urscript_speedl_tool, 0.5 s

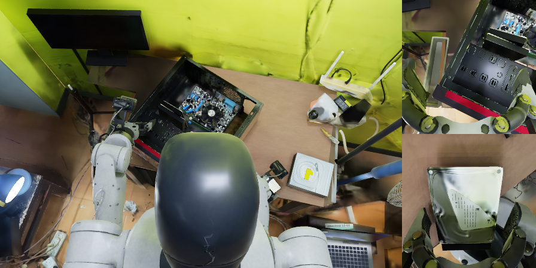R 250 1341 247, 30 94 17, 59 -4 -81, 108. L -243 1084 462, 14 59 79, 98 2 -19, 121. Camera 1352, -1 94 34, 100 1 0

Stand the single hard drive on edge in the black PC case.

speedl(in_tool([0.008, 0.000, -0.023, 0.00, 0.00, 0.00]), a=5) # right
rq_move(26) # right
speedl(in_tool([0.000, 0.000, 0.000, 0.00, 0.00, 0.00]), a=5) # left
rq_move(0) # left
